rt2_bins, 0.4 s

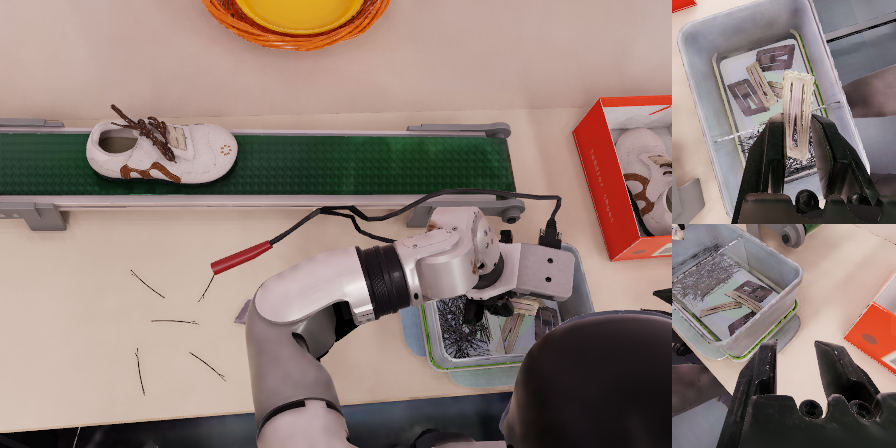R 228 -284 105, 57 58 -58, 71 -71 -2, 26. L 229 -99 111, -11 -54 -83, -97 25 -3, 16. Camera -3 195 852, 40 -13 -91, -4 -99 12

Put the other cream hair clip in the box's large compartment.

0 128 128 128 128 128 128 175 131 86 101 118 136 158 255
